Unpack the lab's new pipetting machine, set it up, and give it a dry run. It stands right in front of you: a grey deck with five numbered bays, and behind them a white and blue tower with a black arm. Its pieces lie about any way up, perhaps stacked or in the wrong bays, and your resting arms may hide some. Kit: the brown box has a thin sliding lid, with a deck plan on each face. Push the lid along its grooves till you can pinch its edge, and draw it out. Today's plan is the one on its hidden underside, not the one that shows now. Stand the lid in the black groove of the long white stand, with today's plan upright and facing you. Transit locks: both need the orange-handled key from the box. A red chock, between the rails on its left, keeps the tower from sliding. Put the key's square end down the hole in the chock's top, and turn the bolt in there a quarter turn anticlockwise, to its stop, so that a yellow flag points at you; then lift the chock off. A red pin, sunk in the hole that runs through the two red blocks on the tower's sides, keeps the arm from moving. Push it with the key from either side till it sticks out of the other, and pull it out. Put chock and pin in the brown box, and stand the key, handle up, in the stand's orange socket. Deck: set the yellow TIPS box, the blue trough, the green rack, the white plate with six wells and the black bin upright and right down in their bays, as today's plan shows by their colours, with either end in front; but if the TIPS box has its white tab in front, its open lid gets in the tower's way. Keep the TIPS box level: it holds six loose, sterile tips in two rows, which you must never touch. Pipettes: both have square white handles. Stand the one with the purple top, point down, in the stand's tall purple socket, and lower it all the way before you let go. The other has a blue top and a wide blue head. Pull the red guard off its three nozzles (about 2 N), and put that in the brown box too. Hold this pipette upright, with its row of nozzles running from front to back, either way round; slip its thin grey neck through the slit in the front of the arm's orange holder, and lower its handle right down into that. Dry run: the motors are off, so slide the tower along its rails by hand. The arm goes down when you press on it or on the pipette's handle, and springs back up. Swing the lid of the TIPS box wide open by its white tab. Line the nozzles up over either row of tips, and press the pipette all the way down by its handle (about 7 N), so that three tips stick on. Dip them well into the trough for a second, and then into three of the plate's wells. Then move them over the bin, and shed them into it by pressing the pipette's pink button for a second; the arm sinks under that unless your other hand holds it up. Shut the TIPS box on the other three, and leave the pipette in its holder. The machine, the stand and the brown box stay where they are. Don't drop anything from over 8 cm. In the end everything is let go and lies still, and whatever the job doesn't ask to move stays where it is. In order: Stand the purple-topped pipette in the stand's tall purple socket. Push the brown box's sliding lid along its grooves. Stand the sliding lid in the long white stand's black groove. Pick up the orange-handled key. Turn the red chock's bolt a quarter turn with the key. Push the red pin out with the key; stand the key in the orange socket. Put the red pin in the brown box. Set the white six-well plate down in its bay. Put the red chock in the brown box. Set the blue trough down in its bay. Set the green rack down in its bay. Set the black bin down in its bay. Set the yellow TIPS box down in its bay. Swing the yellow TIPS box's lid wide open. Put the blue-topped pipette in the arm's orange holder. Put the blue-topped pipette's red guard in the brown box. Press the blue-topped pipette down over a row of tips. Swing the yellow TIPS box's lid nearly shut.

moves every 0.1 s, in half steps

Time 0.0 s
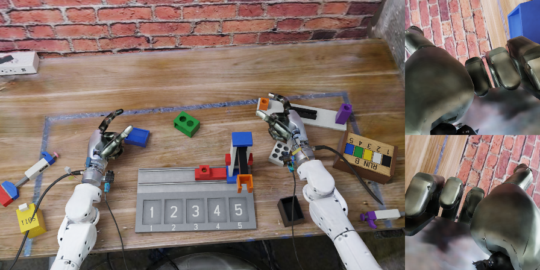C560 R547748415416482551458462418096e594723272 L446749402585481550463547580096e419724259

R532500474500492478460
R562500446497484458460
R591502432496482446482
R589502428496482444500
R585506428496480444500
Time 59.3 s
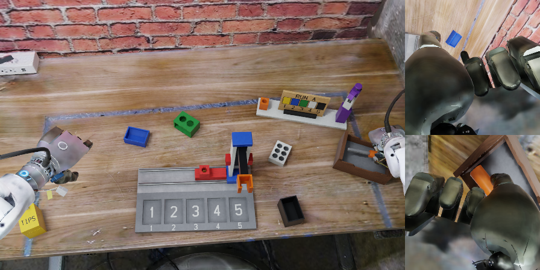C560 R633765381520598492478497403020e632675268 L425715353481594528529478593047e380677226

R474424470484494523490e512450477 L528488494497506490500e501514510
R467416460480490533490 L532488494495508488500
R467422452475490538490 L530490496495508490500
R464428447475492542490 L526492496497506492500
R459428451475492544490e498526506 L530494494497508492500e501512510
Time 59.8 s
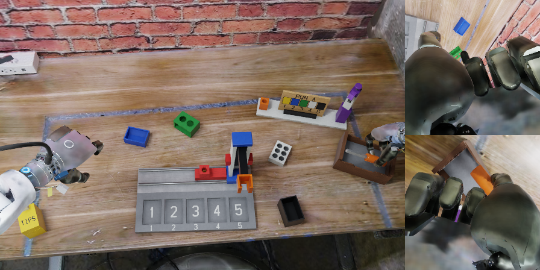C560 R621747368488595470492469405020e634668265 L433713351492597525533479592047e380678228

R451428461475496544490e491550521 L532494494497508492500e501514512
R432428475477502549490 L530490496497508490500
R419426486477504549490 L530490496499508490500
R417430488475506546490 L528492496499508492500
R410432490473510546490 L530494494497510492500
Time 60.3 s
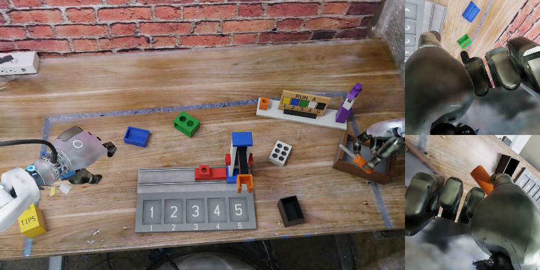C560 R603731359451571450508446416020e631676272 L442711349502597523538478590047e380679231

R411434488473510546490 L530494496497510492500e501512516
R421444483471510540490 L530494496499510492500e503518516
R427450479469510538490 L532490496501510492500
R424456475467510540490 L532488496501510492500
R424462473467512540490 L530492496499510492500
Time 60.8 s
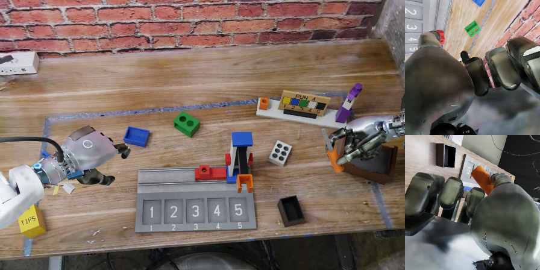C560 R580715354424530442526433431020e631671275 L450709347512597521545476586047e380680234

R422468471467512540490 L530494496499510492500e503514518
R420474468467512540490 L530494496500512494500e505522520
R420478468465512540490 L532490496503512492500
R420480466465512540490e502528470 L532488498503512492500
R424480465465514540490e503528462 L530492496501512492500
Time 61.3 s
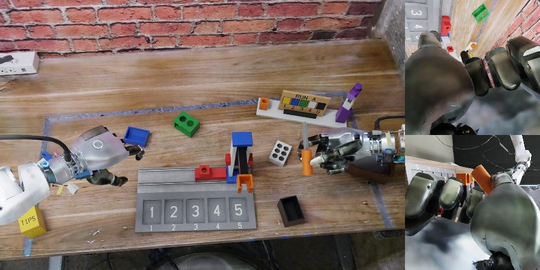C560 R560705348415483450546429446020e632674270 L459707346520596520552473581047e381682238

R426480463463514540490 L530492494500512494500e504516522
R435486459461514537490 L530492494500512494500e506526522
R441488460461514535490 L534488496503512492500
R449490458460516533490e506518442 L532488498503512492500
R451488459460516531490e503530432 L532490496502512494500
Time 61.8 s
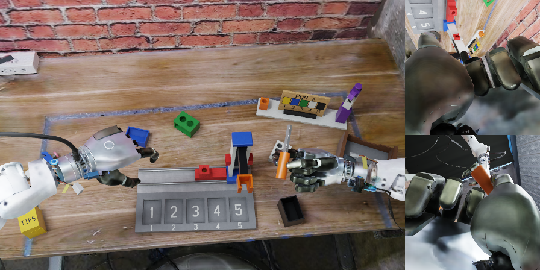C560 R545697342422442475563433459020e633677260 L467705344528594518559469575047e382685243

R455484459457518535490 L530492494502514494500e508520525
R457486459457518535490 L531492492502514494500e512528527
R455494461458516533490 L532490496503514492500
R452496467459516535490e480574412 L532490496504514494500
R448506474459518535490e470584416 L532492494504514494500
